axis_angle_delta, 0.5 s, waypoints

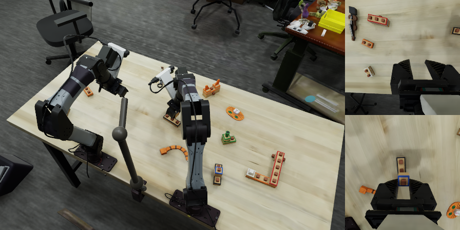R 349 21 75, 7 24 -97, 97 -23 2, 31. L 247 270 197, 41 8 -91, -5 -99 -11, 51. Camera -382 -345 1064, 56 29 -78, 47 -88 0

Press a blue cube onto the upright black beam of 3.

right position: -0.5 0.9 -0.8; rotation: 0.62 0.47 0.63 2.0; gripper: 0.0
left position: 0.0 0.1 0.0; rotation: -0.18 0.59 0.79 0.2; gripper: 5.0
